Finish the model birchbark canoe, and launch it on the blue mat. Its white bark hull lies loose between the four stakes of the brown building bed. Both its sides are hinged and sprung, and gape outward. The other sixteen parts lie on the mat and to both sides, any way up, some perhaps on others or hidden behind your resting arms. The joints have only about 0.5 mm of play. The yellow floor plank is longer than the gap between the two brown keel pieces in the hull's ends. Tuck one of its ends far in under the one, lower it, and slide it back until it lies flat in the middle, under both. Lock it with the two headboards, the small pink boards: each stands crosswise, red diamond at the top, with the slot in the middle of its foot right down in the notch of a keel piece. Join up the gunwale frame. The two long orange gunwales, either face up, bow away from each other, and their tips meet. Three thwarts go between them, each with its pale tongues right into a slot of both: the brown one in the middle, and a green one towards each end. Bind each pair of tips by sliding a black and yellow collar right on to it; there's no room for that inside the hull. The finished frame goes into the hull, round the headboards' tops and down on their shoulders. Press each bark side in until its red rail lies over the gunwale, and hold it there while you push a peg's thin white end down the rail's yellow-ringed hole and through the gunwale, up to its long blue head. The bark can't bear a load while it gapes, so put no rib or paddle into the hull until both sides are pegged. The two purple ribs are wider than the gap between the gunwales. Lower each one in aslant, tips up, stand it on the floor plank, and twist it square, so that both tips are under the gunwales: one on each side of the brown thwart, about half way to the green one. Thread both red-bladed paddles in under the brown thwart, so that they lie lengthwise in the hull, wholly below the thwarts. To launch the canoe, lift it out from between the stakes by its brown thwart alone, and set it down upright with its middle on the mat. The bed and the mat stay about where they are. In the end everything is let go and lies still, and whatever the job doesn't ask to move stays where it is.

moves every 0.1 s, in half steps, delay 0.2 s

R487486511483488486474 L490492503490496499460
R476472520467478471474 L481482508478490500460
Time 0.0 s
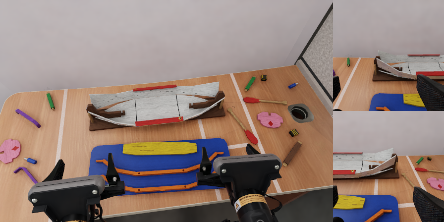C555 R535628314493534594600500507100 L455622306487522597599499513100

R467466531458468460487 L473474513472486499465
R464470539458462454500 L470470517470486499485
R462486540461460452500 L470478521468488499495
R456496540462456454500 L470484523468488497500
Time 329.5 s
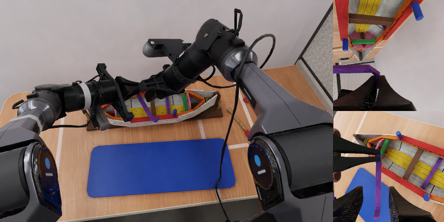C555 R491618345444583510573543553034 L482621355572545552450482585004

L503480508505502494498
L503484506503502494498
L502490504
L500496502
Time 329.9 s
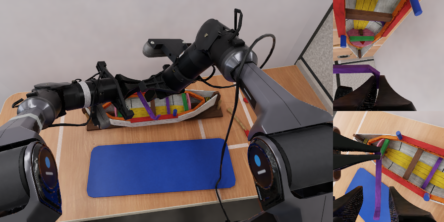C555 R491618345444583510573543553034 L482620356573543553450482585004

hold
hold
hold
R486518503500500498493
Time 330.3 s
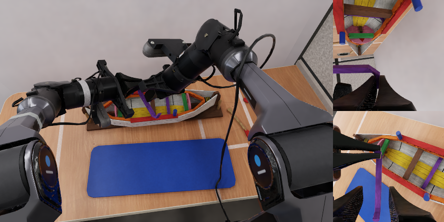C555 R491618345444583510573543553034 L483619356574542552450482585004

R474536503500500498493
R471544507
R471546507
R479534508
R487522507
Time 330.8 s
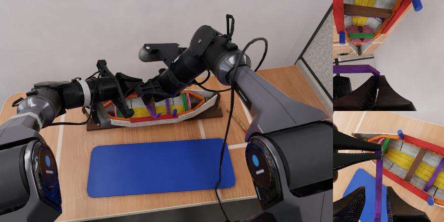C555 R488621344445583510573542553027 L483619356574542552450482585004

R491514507
R493512505
R494512503
R496510504
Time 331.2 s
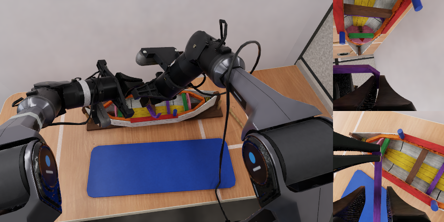C555 R487624345445583511574542553027 L483619356574542552450482585004

R496510504498502500472
R496508504498502500472
R498506502498502500487
R498502500498500500492
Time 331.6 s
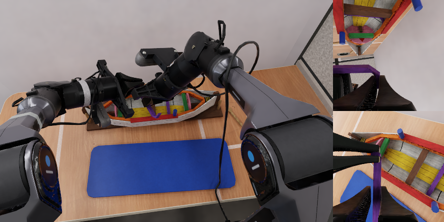C555 R486625345445583510574542553011 L483619356574542552450482585004

R500502500498500500492
R500502500498500500492
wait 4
L502498500502500500521
L502498500502500500521
L502498498502500500513
R500494500
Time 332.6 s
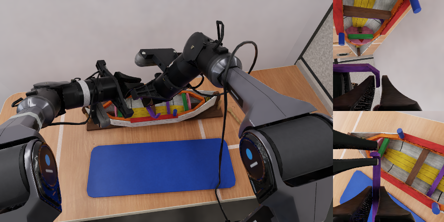C555 R486626345445583510574543552009 L482619357574542553450482585016

R500494500
R500494500
R500494500 L491498493
R500494500 L483496488
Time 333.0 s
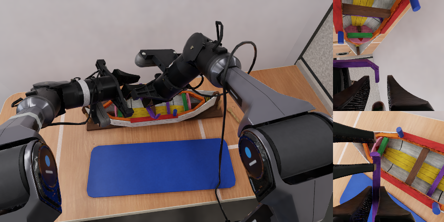C555 R486626345445583509574543552009 L482619357574542553449482584023

R500496500 L481496488
R500496500 L481498486
R500496500 L483500484
L482500484
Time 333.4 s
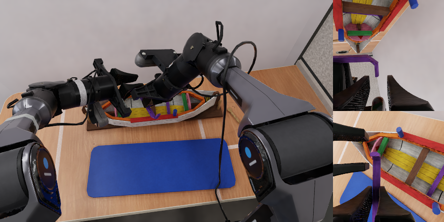C555 R486626345445583509574543552009 L481617356574540554449481584023

L482500484
L481502486
L483502486
L489504489
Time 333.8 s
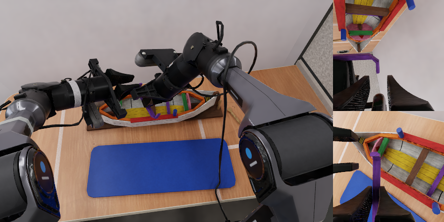C555 R486625345445583510574543552009 L479615354574540554449481584023

L493506493
L494508495
L494508495
L494508495
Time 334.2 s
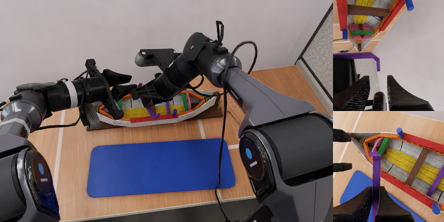C555 R486625345445583510574543552009 L478615353574540554449481584023

L494508495
L496506496
L498504498
hold
hold
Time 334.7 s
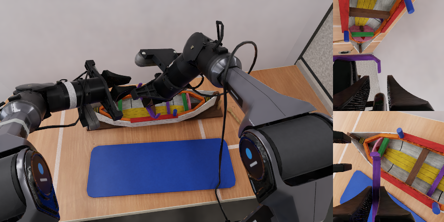C555 R486625345445583510574543552009 L477615353574541553450482584023

hold
L474510483505508527500
L447518469513516552500
L426522458519526570500
L418522458522530579500
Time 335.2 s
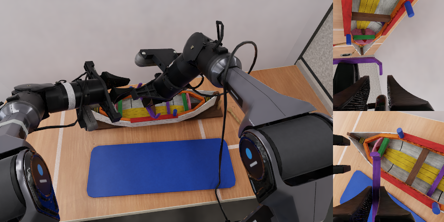C555 R486625345445583510574543552009 L475617351572546552453478585023

R488516519508488483491 L416522457522534579500
R474532536514474465491 L416522457520536578500
R467550549517464453492 L414520459518540578500
R469566551515462447491 L412520459516542578500
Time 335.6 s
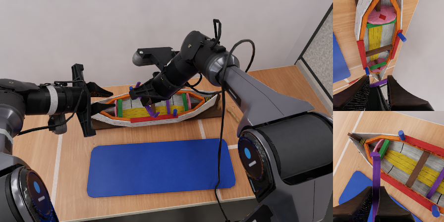C555 R484625347448585510573538557009 L463621343558567546482456588023

R471574551516464445491 L411520461514544578500
R471576551516464445491 L409520463512544576500
R484580537510476463491 L409518463511546575500
R496582522504488478492 L407520463507548575500
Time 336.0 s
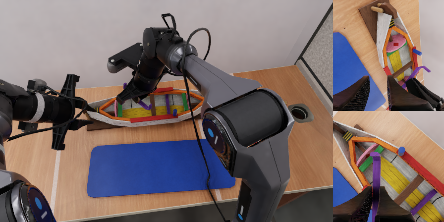C555 R478634355471595511563511576009 L450625334538584538523451584023

R501560508501498490491 L409522461503550575500
R503538508 L409524461499550574500
R505522507 L409524461497552572500
R504518504 L407524463493552572500
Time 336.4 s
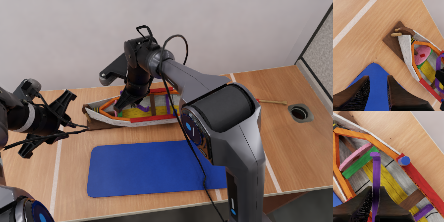C555 R476643358481598512557501582009 L437629326514594533562466571023

R504518502 L419524470492546563500
R504518502 L428522477492540556500
R504514500 L453512491496526536500
R504510500 L472502501502514520500
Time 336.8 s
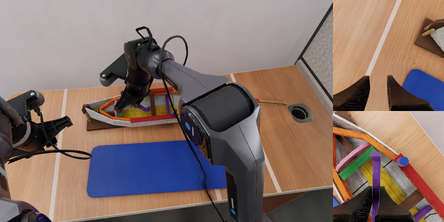C555 R476644359482598512557500582009 L424634318489596526586496551023

R502504500 L485494509505506511500
L491494511505504507500
L491494511506502505500
L493494511506502505500
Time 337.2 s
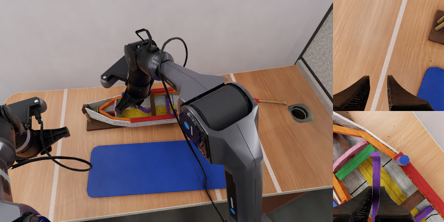C555 R476646358483598512558500582009 L420636317482595526590505544023

L493494509
L495496506
L498498502
hold
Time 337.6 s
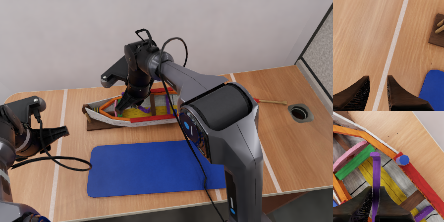C555 R476646359483598512558500582009 L420635318481594527590506543023

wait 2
R500506500
R500512500
R500516502500502502491
R500514502
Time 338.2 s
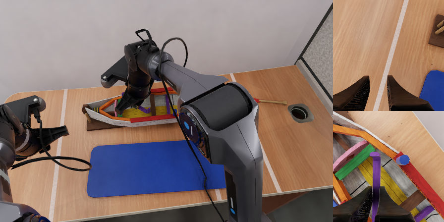C555 R476646358483598512558500582009 L419635318480594528590506543023

R498514502
R498514500
R496516500
R496516500
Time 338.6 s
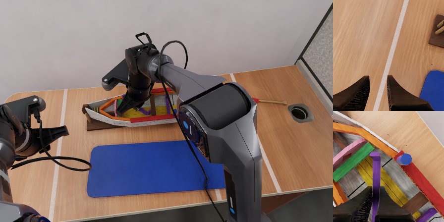C555 R476649358483598512558500581009 L419635318480594528590506543023

R496516500
R498516500
R498514500
R496516500
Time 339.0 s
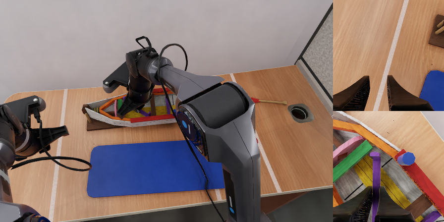C555 R476651359483598512558500581009 L419635318480594528590506543023

R496516500
R496516500
R496516500
R496516500
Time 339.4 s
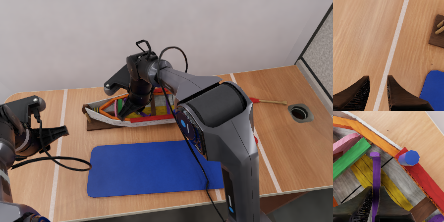C555 R476654359483598512559500581009 L419635318480594528590506543023

R496516500
R496512500
R496506500
R496502500
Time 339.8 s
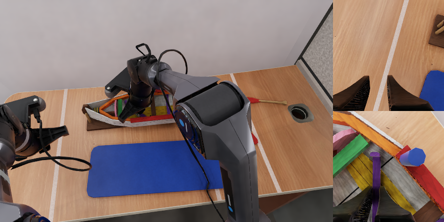C555 R477657359483598513559500581009 L419635318480594528590506543023

R496502498
R496502498
R496502498
hold
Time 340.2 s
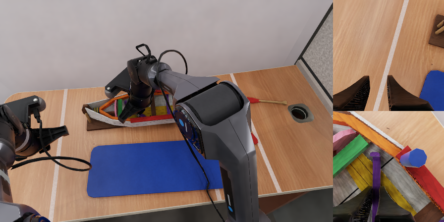C555 R476657359483598513558500581009 L419635318480594528590506543023

hold
hold
hold
R500500500500500500514
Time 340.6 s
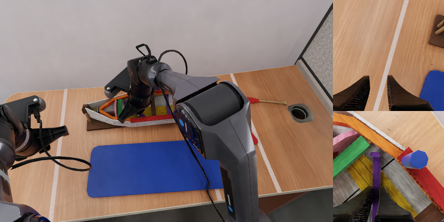C555 R476657359482598513558500581009 L419635318480594528590506543023

R500498500
R498498500500516500500
R498494502500530500491
R500492504502542502490
R500492504502544500495
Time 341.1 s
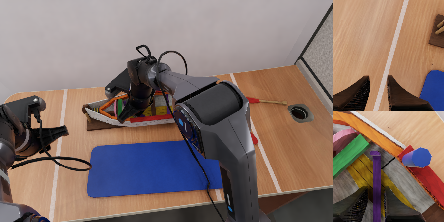C555 R476658358482598512562501579019 L419635318480594528590506543023

R501492506502546500500
R502490504502546500500
R502492502502546500500
R504492502502546498500
